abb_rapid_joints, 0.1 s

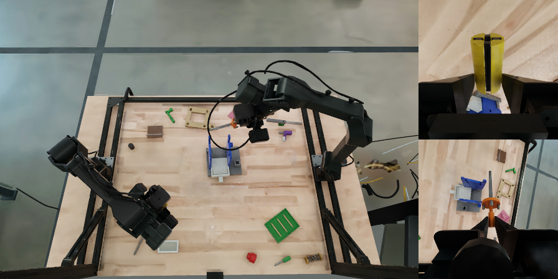R joints -17 98 105 -76 4 -30, 121 -102 268, 18 33 -93, 95 18 25, 11. L joints -40 100 76 -71 -24 -87, -142 193 124, 36 -21 -91, 69 71 11, 35. Camera -302 28 1027, 42 -1 -91, 0 -100 1
T_ROB_R: MoveAbsJ [-16.8,97.8,105.1,-75.7,4.0,-30.1], vmax, fine, tool0;
T_ROB_R: g_MoveTo 10.9;
T_ROB_L: MoveAbsJ [-40.4,100.5,75.9,-70.6,-23.8,-86.5], vmax, fine, tool0;
T_ROB_L: g_MoveTo 34.9;

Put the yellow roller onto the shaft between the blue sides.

T_ROB_R: g_MoveTo 0.0;
T_ROB_L: MoveAbsJ [-36.1,107.7,83.4,-69.8,-28.0,-73.8], vmax, fine, tool0;
T_ROB_L: g_MoveTo 0.0;
